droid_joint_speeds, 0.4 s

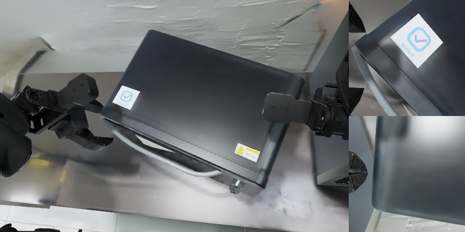R joints 83 -171 -70 -102 -111 65 -48, 412 15 249, 46 0 -89, 88 -14 46, 0. L joints 90 87 68 -92 28 10 -55, 358 506 230, 16 -32 -93, -91 -41 -1, 83. Camera 153 196 883, 33 19 -92, 8 -98 -18

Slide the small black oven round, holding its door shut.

[0.16, -0.12, -0.02, 0.21, 0.23, 0.01, 0.11, 1.00, 0.10, 0.18, -0.13, 0.08, 0.10, -0.08, 0.18, 0.13]
